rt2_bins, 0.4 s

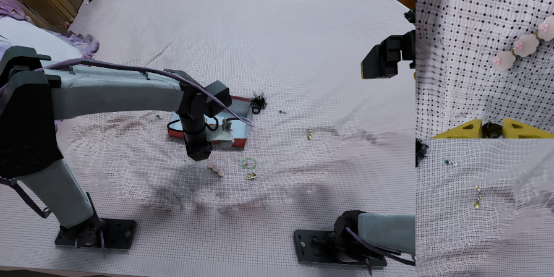R 275 -356 314, 50 -1 -86, 0 -100 1, 94. L 222 48 68, 1 -6 -100, -96 -27 0, 13. Camera -69 -5 548, 59 6 -81, 6 -100 -3

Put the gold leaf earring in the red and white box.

0 128 128 128 128 128 128 0 170 109 155 113 121 175 255
